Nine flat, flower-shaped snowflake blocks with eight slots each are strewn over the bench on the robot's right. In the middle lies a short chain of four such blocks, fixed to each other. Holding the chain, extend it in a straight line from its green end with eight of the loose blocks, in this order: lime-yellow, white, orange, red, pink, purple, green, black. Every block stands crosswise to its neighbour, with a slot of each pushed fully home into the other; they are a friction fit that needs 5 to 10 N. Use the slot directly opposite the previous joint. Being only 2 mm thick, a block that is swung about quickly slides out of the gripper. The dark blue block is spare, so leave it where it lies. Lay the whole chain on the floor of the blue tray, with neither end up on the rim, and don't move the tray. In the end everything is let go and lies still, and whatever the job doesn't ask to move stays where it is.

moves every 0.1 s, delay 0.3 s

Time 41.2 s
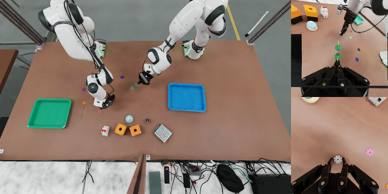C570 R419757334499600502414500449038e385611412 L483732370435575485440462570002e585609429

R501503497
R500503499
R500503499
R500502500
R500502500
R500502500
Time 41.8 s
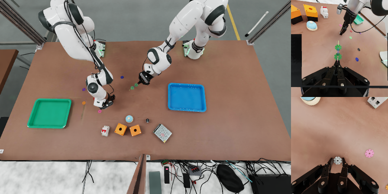C570 R419757333500600500414500449038e385612412 L483732370435575485440462570002e585609429

R500502500
R500502500
R500502500
R500502500
R500502500
R500501500
R500499500
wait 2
R500498500500500500491
R500498500500500500492
R500498500500500500463
R501499502500499500470
R501498502500499500470
R501498502500499500470
R501495502501497500490
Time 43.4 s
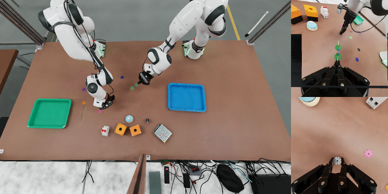C570 R419757332500600500414500449031e385612412 L483732370435575485440462570002e586609429

R501492503501495500490
R501485502502491500490
R499478502504488500490
R500471502505484500490
R501465502506481500490
R507466504506477499490
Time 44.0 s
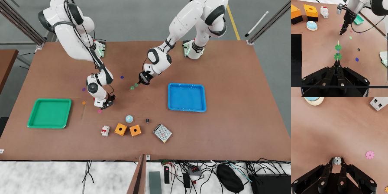C570 R420757333500600500416500446031e385612412 L483732370435575485440462570002e586609429

R512468507506475499490
R515472508506474500490
R516475509507473500490
R515477508507473501490
R514479506506473501490
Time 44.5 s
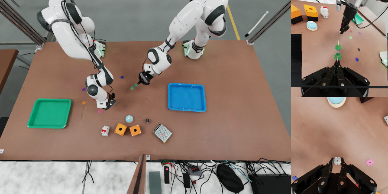C570 R424751334502600508435507425031e383611412 L483732370435575485440462570002e586609429

R513481504506473502490
R512483502506472502490
R512484501506472503490
R512485500505472503490
R512485500505472503490
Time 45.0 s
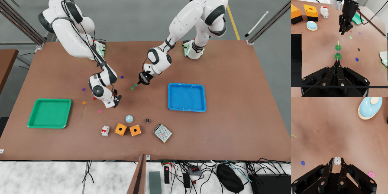C570 R433744339501598517464516408031e384612411 L483732370435575485440462570002e586609429

R512485500505472503490
R512484500505472503490
R513484500505472503490
R513484500505472504490
R513484500504471504490
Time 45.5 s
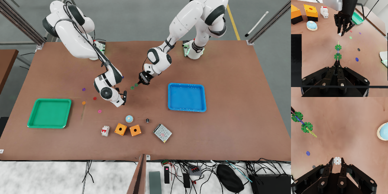C570 R442741342496597525498525403031e387616409 L483732370435575485440462570002e586609429

R514484499504471504490
R514484499504472504490
R513483498504472504490
R512484497504473504490
R506487495502480504490
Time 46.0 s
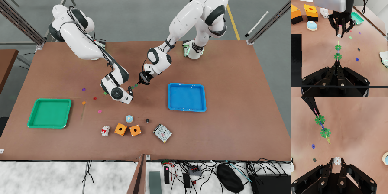C570 R450737345489595530532532411031e391620406 L483732370435575485440462570002e586609429

R504488496501485504490
R502489496500489504490
R500489497499490505490
R500489497498491505490
R497489497498493505490
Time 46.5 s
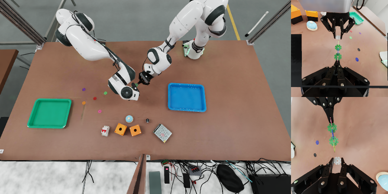C570 R457735347483593532555536424031e396625405 L483732370435575485440462570002e586609429

R497490498498495506490
R496490498497497506490
R497491498497497506490
R497491498497498506490
R495491497497498506490
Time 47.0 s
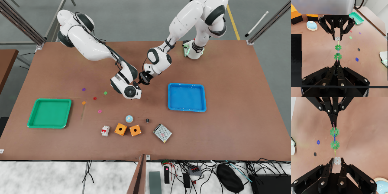C570 R460734349481593532560537429031e397627405 L483732370435575485440462570002e586609429

R493491495497499506490
R491491494497499506490
R491491494497499506490
R491491494497499506490
R494492495497500505490
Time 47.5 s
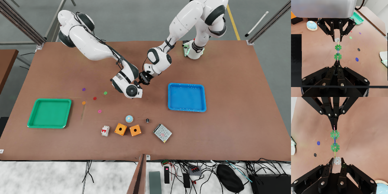C570 R462734350481593532561537430031e398627405 L483732370435575485440462570002e586609429

R497494497497500503490
R498497499
R498499501
R498499501
R498499501
